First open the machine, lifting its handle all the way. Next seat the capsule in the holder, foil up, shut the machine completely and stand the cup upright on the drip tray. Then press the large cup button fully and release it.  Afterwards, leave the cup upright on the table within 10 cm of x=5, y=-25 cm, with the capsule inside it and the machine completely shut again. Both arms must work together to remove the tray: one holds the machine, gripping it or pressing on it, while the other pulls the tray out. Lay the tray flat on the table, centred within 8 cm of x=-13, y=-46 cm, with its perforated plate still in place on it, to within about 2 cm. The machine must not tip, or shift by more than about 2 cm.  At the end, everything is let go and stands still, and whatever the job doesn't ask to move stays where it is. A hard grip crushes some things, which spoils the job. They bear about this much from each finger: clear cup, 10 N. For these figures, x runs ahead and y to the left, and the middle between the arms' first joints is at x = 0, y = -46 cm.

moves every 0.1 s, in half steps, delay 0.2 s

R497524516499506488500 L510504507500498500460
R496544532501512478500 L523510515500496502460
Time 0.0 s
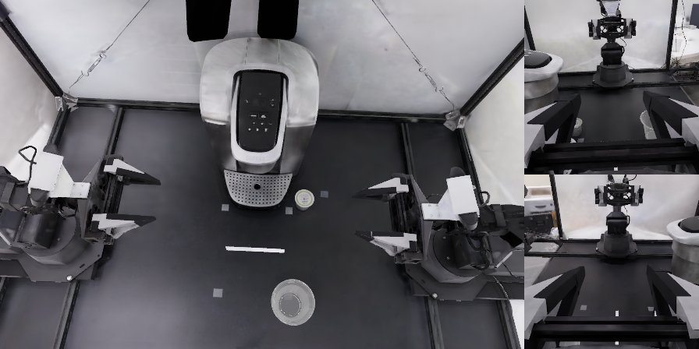C564 R543645298400495504504499600061 L459645304600496496496503400061

R491578555500520460500 L542516528500492502460
R490600569497526448500 L556520535498488502472
R486606575495526442500 L570522544498486500486
R484598573493522442500 L579518548496486498500
R482594569491520442500 L583520552498486498500
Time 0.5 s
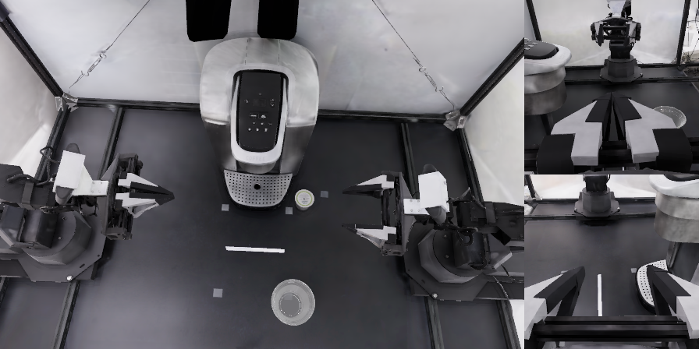C564 R542661307403521515515497599061 L466650308600499501501503400000

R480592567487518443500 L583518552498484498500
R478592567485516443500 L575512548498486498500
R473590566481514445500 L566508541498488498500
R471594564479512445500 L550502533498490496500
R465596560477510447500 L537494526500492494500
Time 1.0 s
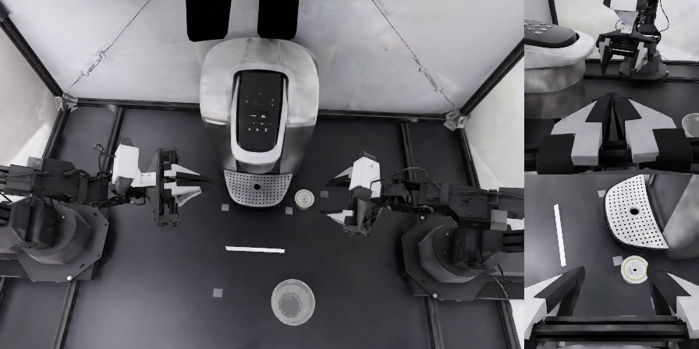C564 R538688323431569523528496596061 L484659319599503512512501401000

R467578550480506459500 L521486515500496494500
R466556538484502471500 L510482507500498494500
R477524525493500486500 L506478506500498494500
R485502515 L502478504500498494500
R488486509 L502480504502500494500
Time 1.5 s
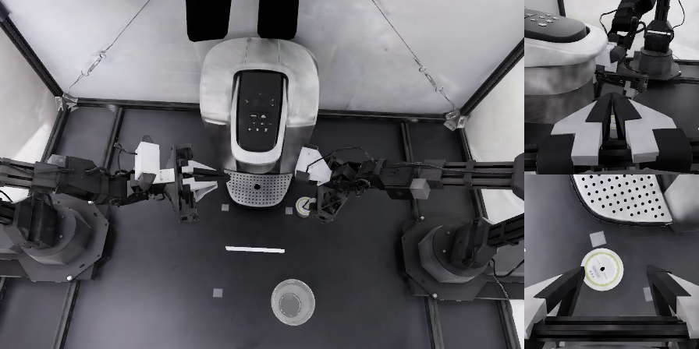C564 R534706331457589514531500595061 L488661322599504515515501401000

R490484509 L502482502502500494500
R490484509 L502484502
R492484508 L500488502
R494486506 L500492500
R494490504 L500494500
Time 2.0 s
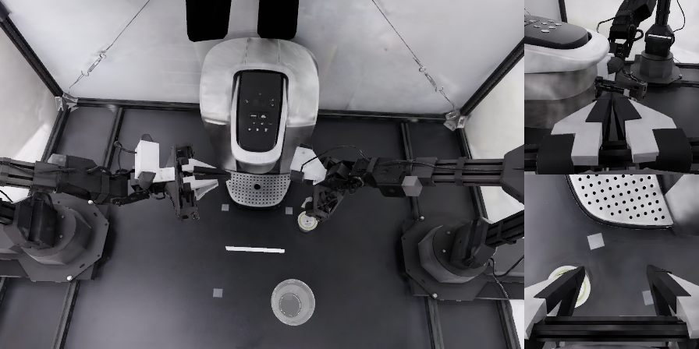C564 R533707332458590513531501595061 L488660322599502515515501401000

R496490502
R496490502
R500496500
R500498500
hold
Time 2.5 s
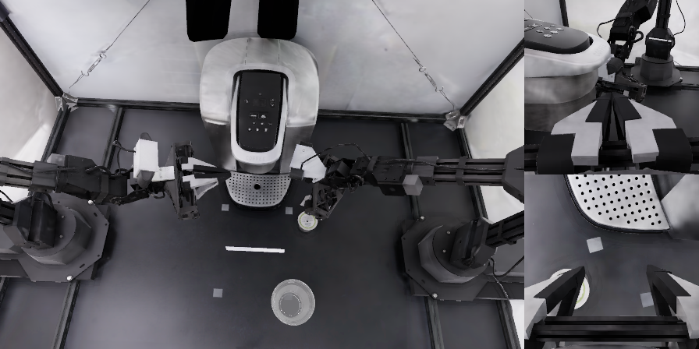C564 R532705332457589514531500595061 L488659323599501516516501401000

hold
R501500480498502494500 L508498502
R504502462495504488500 L512496507
R505500438493504480500 L521494513500498500500
R504500422493502476500 L523496521498496500500
R504510434495500480500 L523498521498494500500
R503522448497500484500 L521498521
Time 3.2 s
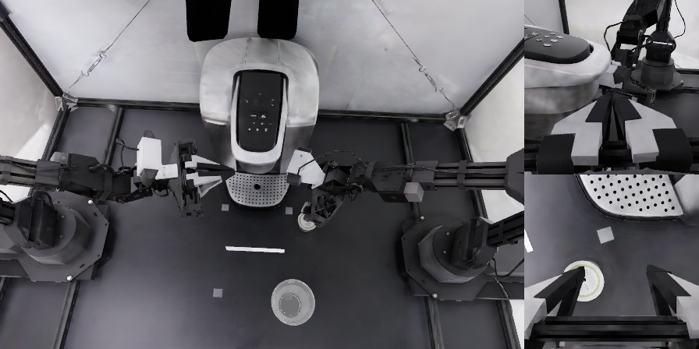C564 R533705324467594512536501593061 L491657324599499516516502401000

R504536472497500490500 L517500519
R501544488 L515500517
R502542496 L509502512
R508542494 L504504508
R512534493 L502504504
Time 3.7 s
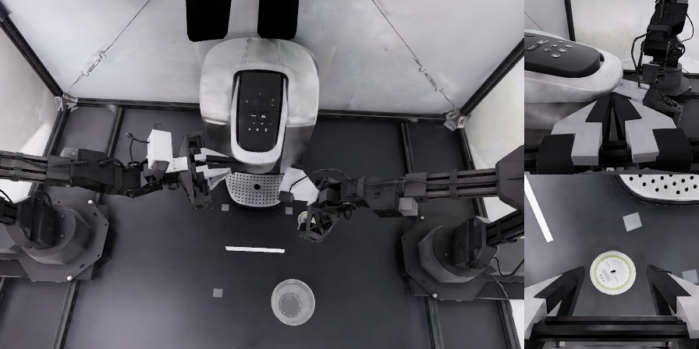C564 R532710318470595510537501593061 L495655327598499518518501402000

R514524493 L502506504
R514518493 L500506504
R514518493500500494500 L500504502
R512516493 L500504504
R514516491
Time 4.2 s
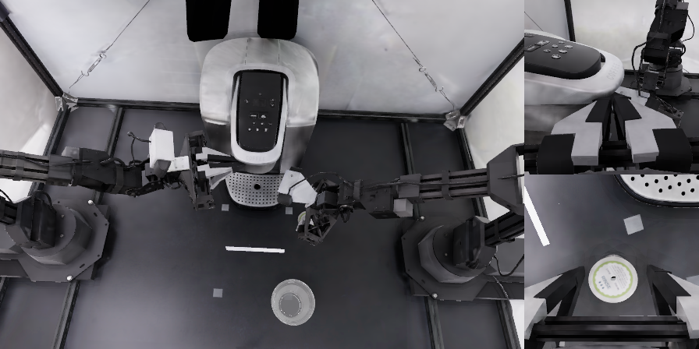C564 R532712319470595511537501593061 L495656327598499518518501402000

R510512491
R506506496
hold
hold
hold
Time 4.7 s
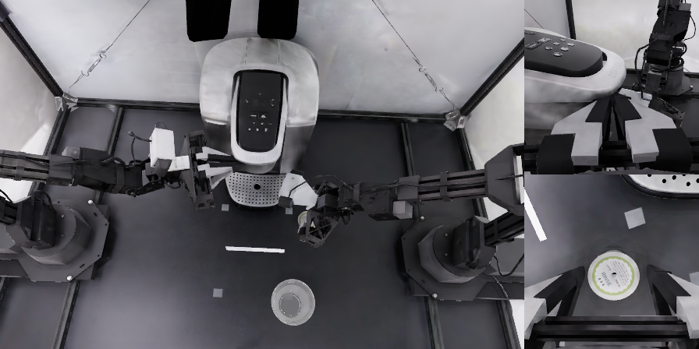C564 R534714318473596510537501593061 L495656328598500518518501402000

hold
R500500500500500500483 L500482498500498500500
R500500500500500500483 L500460500
R498500500500498500490 L498430502502498494500
R498500500500500500495 L498410508503498488500
R498480498500500500495 L499388524505494482500
R498462494500498500495 L500384538507490482500
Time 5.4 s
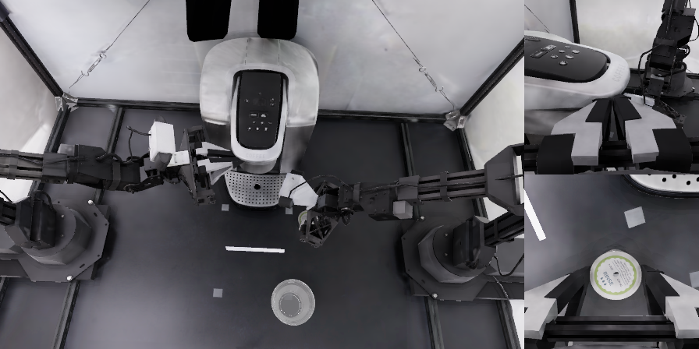C564 R534714318473596510537501593049 L495650329598500520520500402000

R497428486502506504505 L499392558507486482500
R487398477504512508500 L500400570505482482500
R484392471507524512500 L501412586505480486500
R484398469509532516500 L501428596503478490500
R482402469511538515500 L501450596504478494500
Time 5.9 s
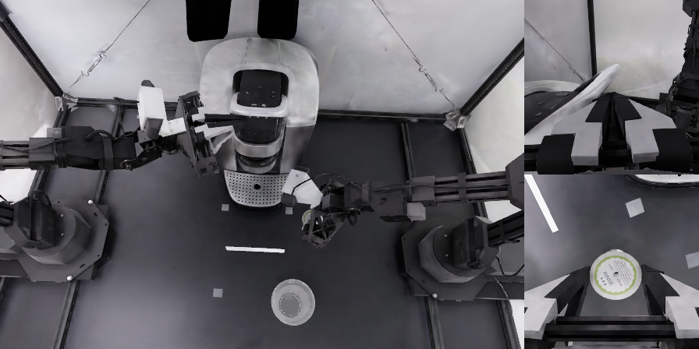C564 R535704315474596513544500590049 L497631338596490527528501404000

R478404471513538515500 L501468590502480496500
R465402478515542515500 L502482580500482498500
R453400484517546515500 L500488578500482498500
R438400493519548515500 L498494568500486498500
R426406500521548513500 L497500560502488500500
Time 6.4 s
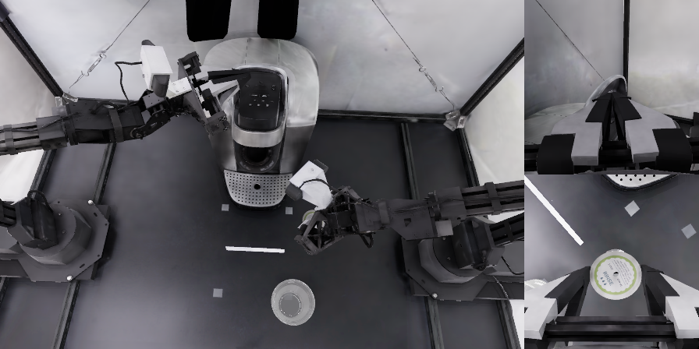C564 R531685308473592529571499570049 L498624355591486540540501408000

R416410504521548511500 L497504552502488500500
R410410509523548511500 L496502546502490498500
R411408517523550511500 L496500532502492498500
R415406521523550511500 L493498526500494498500
R432408538525548511500 L491500515498496500500
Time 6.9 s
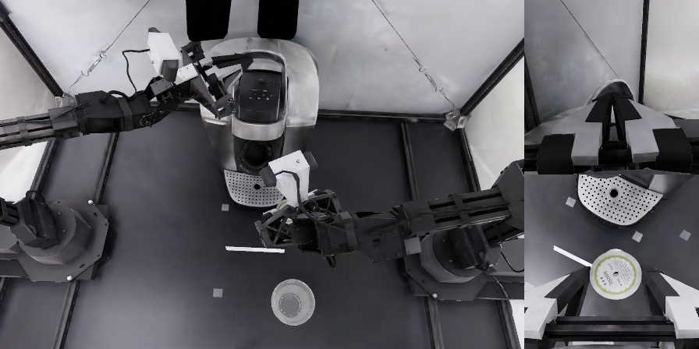C564 R513665308483583553594498534049 L499624364588485545545501411000

R447408551527546511500 L490498505498498502500
R466416568524540509500 L490496497
R482420579524536507500 L489492487500502500500
R494434574520528505500 L491492488
R499444562516522505500 L493496490
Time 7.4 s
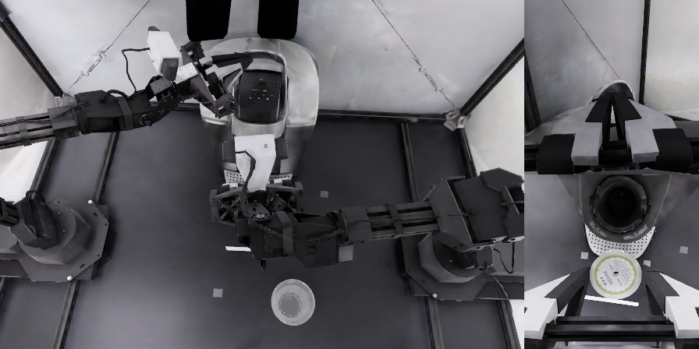C564 R501651316497573568600498506049 L499623364588486545546501411000

R502460536510512503500 L496500492
R503470520506506504500 L496500492
R505476510 L494498494
R505478510 L494498494
R504478508 L498498494
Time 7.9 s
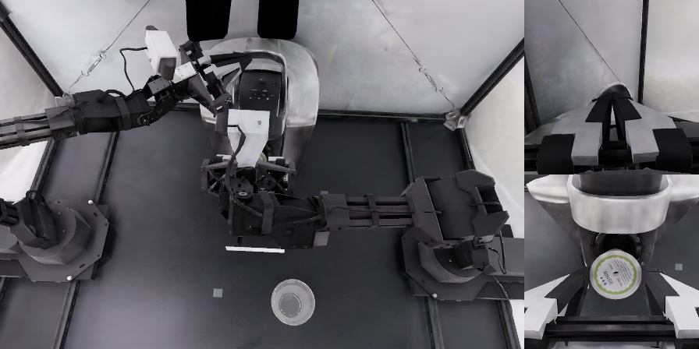C564 R500646324505568573600499494049 L498623363588486545545501411000

R505478510
R507484510
R504486506
R504490504
R502490500
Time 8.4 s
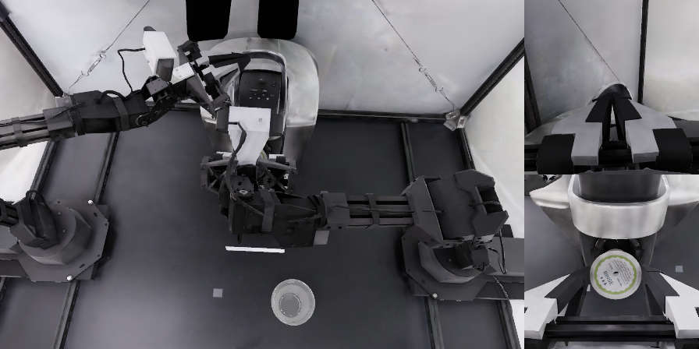C564 R500645325505567574600499494049 L498623363588486544545501411000

R502490500
R502492500
R502494500
hold
hold
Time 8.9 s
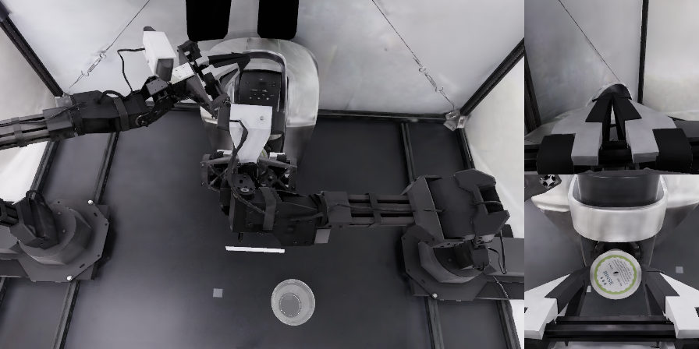C564 R500644325505567574600500494049 L498623363588486545545501411000

hold
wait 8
R501516512 L477500489498500502500
R501532522 L457502478496502506500
R504548532 L428508456492504508500
R506556536 L409514443491506513500
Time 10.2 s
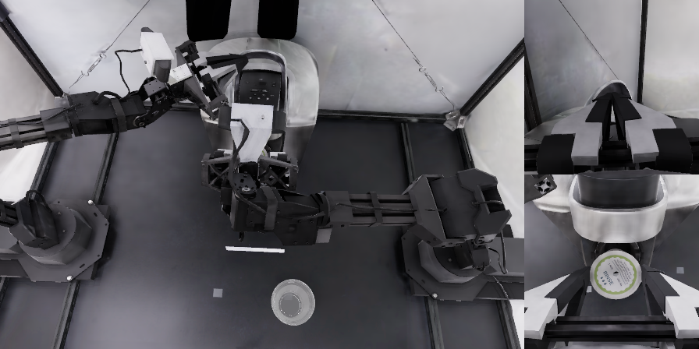C564 R500645326504567574600501494049 L494622361589487544544500410000

R505546528 L408528425491510515500
R505536520 L413540412491514517500
R505522510 L431552400491520519500
R504514502 L442560393491522521500
R504508502498502498514 L462568388493526522532
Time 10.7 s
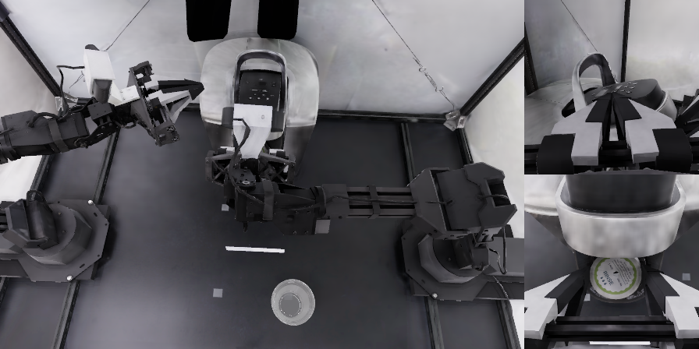C564 R501652332504567574600501494049 L474626343593497536536496407000

R504510502498502498513 L478574385491530524532
R504508502498500498509 L494578384492532530523
R502506502 L504582384494534534505
R501482484 L518580385496532536500
R500458468 L528580386500530540500
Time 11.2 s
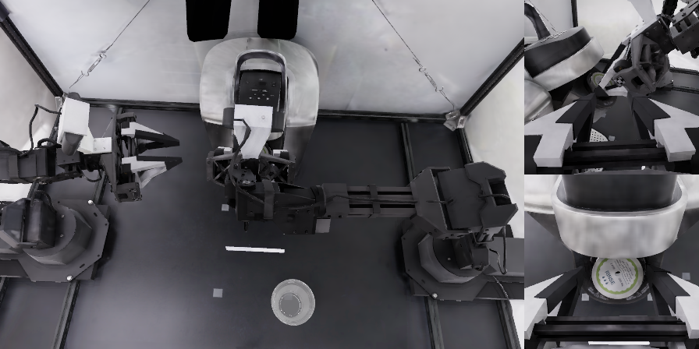C564 R501653332504567574600500494061 L468638317598515513513495401032

R508442458504478504500 L542582392508526542500
R513442447508452508500 L552574395512522541500
R532444460513438515500 L565570400516516537500
R545452478513434517500 L571570404516512537500
R556462501515434523460 L579568412520506533500
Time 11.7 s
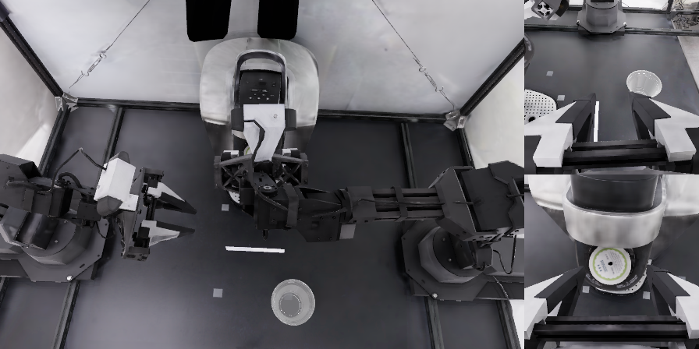C564 R504644326491565575600503509061 L475654294591540495496496400032

R563468517515436527460 L584566417520500529500
R568476542520442531460 L590564423521496521500
R569480560524446533472 L594560427521492517500
R564488579530458530486 L599560435523488511500
R557494585532466528500 L603560440522484507500
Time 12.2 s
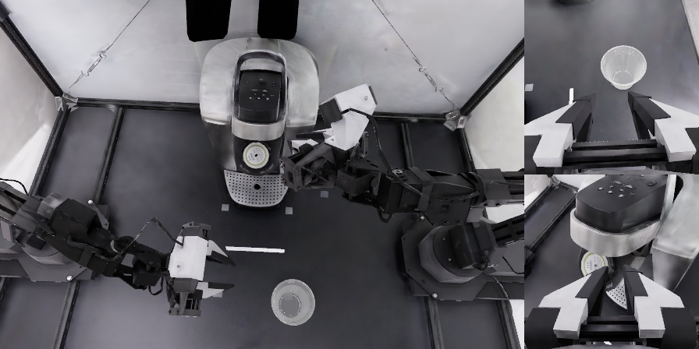C564 R519633329443548566581520555008 L492669275579561499493507400032

R543502592533472522500 L605564448522480501500
R533506600533476518500 L608564454520478495500
R516516607533478512500 L602566466520476491500
R504518612529478510500 L595568477520476491500
R480526613524470509500 L576556490516478491500
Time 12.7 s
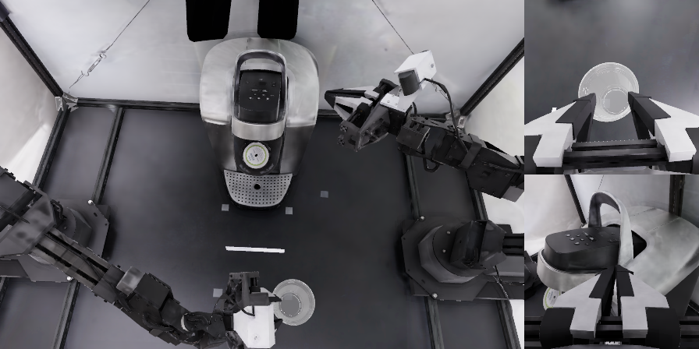C564 R534627352420513559560516578000 L516688261576562520507523403032

R464532612522462507500 L556542497514482491500
R437530593519450511500 L532514502508490492500
R420522576519442517500 L516494503504496494500
R407516553513454513500 L510482501502498494500
R402510539507472510500 L508482502
